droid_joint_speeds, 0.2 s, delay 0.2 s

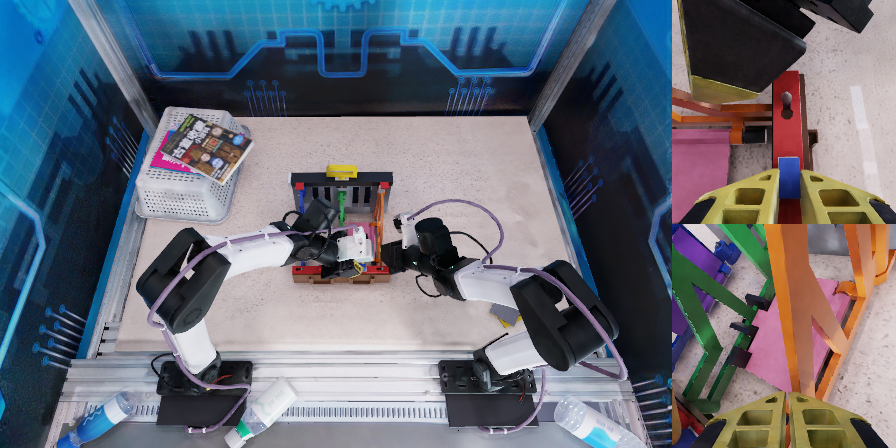R joints 28 84 25 20 -16 19, 285 -96 69, 52 60 -61, 43 -80 -42, 0. L joints -42 101 55 -10 32 39, 239 -32 80, -2 -71 -70, -100 3 0, 9. Camera -151 12 970, 49 1 -87, 0 -100 -1

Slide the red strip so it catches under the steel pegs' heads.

[-0.27, -0.65, -0.11, -0.86, -0.18, -0.16, 1.00, 0.00, -0.01, -0.03, -0.01, -0.01, 0.00, 0.70]
